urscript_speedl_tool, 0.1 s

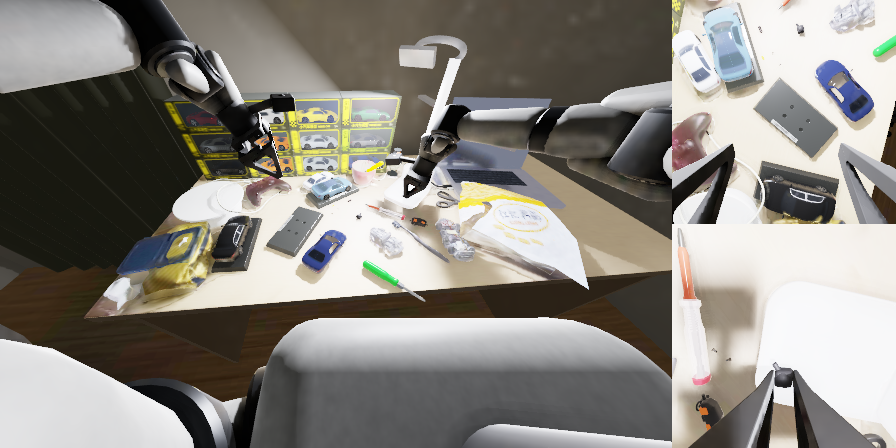R 238 379 509, -17 98 7, 47 2 88, 16. L -140 214 403, 41 91 12, 31 -1 -95, 89. Base. Camera 419, 0 72 70, 100 0 0

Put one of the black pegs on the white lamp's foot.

speedl(in_tool([-0.004, -0.004, 0.000, 0.00, 0.00, 0.00]), a=5) # right
rq_move(171) # right
speedl(in_tool([0.000, 0.000, 0.000, 0.00, 0.00, 0.00]), a=5) # left
rq_move(2) # left
set_base([0.000, 0.000, 0.00])
